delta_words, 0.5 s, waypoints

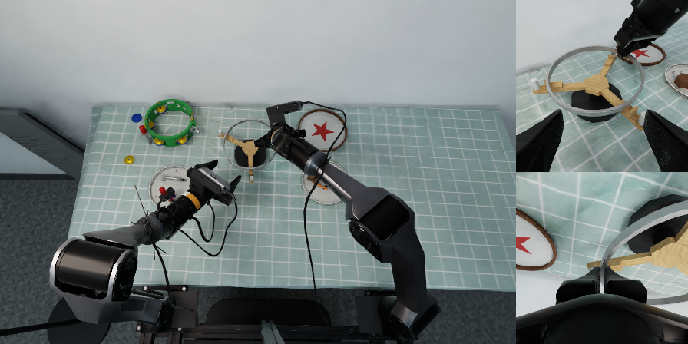R 57 756 435, -5 84 53, -98 8 -20, 4. L -89 734 311, 56 37 74, 80 0 -60, 75. Camera 851, 0 92 39, 100 0 0

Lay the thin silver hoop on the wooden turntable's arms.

R left 2 down 7 near 3 tipnear 1 tipleft 1 close 4 L right 0 close 1
